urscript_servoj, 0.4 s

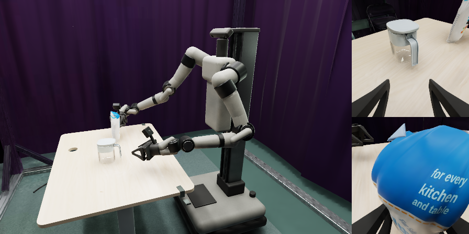R joints -24 12 21 -39 -2 -26 -91, 605 -213 95, 33 92 -21, 94 -34 0, 46. L joints 21 28 1 -120 10 12 -36, 532 124 90, 72 -64 -25, -67 -74 0, 54. Torso joints 456. Base. Camera 668 1098 614, -31 -89 -34, -95 33 0
servoj([-0.4211, 0.2087, 0.3689, -0.6879, -0.0432, -0.4490, -1.5946]) # right
rq_move(125) # right
servoj([0.3725, 0.4823, 0.0124, -2.0993, 0.1765, 0.2162, -0.6295]) # left
rq_move(101) # left
set_torso([0.456])
set_base([0.000, 0.000, 0.0000])

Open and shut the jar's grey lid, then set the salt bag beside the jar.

servoj([-0.4249, 0.2098, 0.3552, -0.6887, -0.0385, -0.4474, -1.5863]) # right
rq_move(255) # right
servoj([0.3725, 0.4823, 0.0124, -2.0875, 0.1765, 0.2027, -0.6298]) # left
rq_move(99) # left
